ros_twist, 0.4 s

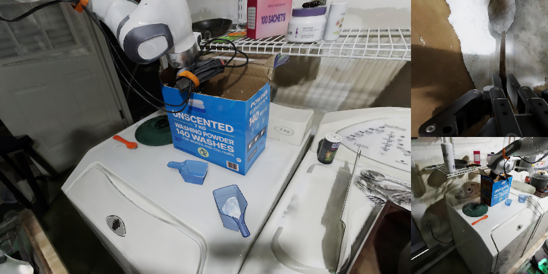R 669 -51 154, 37 20 -91, -86 44 -25, 9. Camera 198 -513 442, 60 56 -57, 63 -77 -9

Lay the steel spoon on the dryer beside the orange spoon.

twist: {linear: {x: 0.002, y: -0.001, z: 0.000}, angular: {x: 0.01, y: 0.00, z: 0.00}}
gripper: {position: 0.000}
